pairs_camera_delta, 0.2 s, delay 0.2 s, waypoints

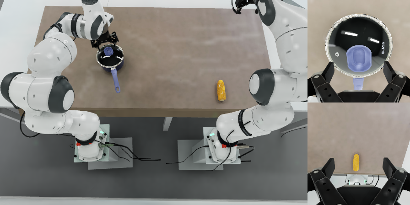R 446 -430 962, -3 36 93, 100 0 3, 87. L -273 -320 1175, 0 34 94, 96 -26 10, 88. Camera 1171, 1 -33 -94

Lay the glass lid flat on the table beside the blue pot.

L: position x=+2 y=+2 z=-1 rotation rx=+0.2 ry=+0.0 rz=+0.3
